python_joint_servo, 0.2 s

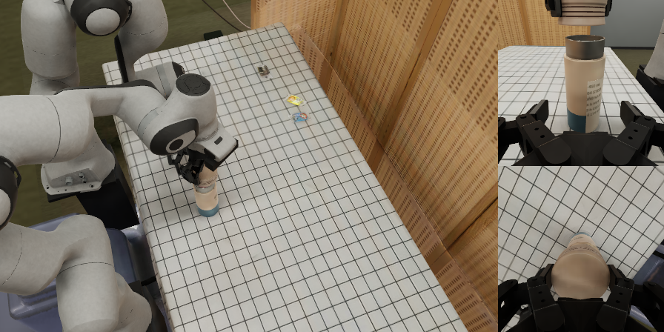R joints -3 -28 41 -153 23 129 33, 306 -16 207, -1 0 -100, -85 -53 1, 61. L joints -15 17 21 -158 -84 98 128, 300 64 101, 0 -97 -26, -100 -1 0, 85. Camera 198 -645 1218, 18 51 -84, 94 -34 0
right.servo_j([-0.048, -0.486, 0.717, -2.678, 0.408, 2.249, 0.572])
right.gripper.move(0.061)
left.servo_j([-0.264, 0.290, 0.373, -2.752, -1.463, 1.711, 2.241])
left.gripper.move(0.085)

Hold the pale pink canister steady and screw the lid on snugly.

right.servo_j([-0.036, -0.499, 0.722, -2.688, 0.424, 2.250, 0.583])
right.gripper.move(0.021)
